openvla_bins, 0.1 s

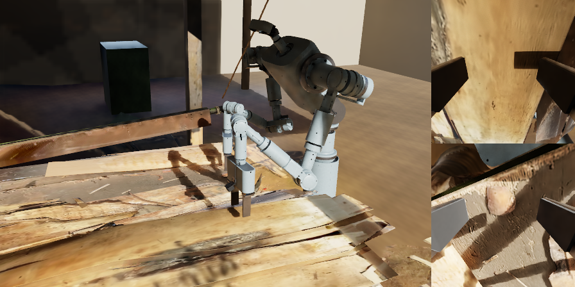R 59 108 2172, 0 94 34, -2 34 -94, 88. L 90 231 1544, 2 94 33, -38 -30 88, 88. Camera 906, 0 -94 -34

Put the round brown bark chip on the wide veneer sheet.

129 129 128 128 128 128 250 128 128 128 128 128 128 255
